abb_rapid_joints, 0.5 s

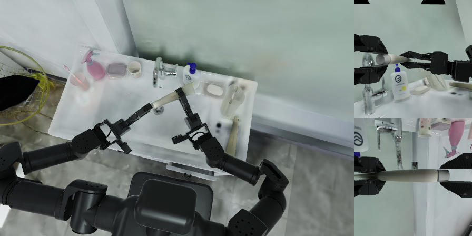R joints -46 -41 85 -111 36 34 -27, 518 50 215, 75 60 28, -21 -17 96, 12. L joints -16 97 -53 -139 -33 17 28, 418 164 212, 76 -65 3, 15 12 -98, 26. Camera 149 -21 1158, 25 6 -97, 21 -98 0
T_ROB_R: MoveAbsJ [-45.8,-40.6,85.3,-110.7,36.3,34.0,-27.2], vmax, fine, tool0;
T_ROB_R: g_MoveTo 11.8;
T_ROB_L: MoveAbsJ [-16.0,96.6,-52.5,-138.9,-33.3,17.0,28.4], vmax, fine, tool0;
T_ROB_L: g_MoveTo 26.4;

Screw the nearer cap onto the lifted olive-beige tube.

T_ROB_R: MoveAbsJ [-45.9,-40.8,85.1,-110.4,36.0,33.5,-27.3], vmax, fine, tool0;
T_ROB_R: g_MoveTo 0.0;
T_ROB_L: MoveAbsJ [-14.3,95.5,-53.2,-139.0,-43.0,22.6,27.8], vmax, fine, tool0;
T_ROB_L: g_MoveTo 23.4;
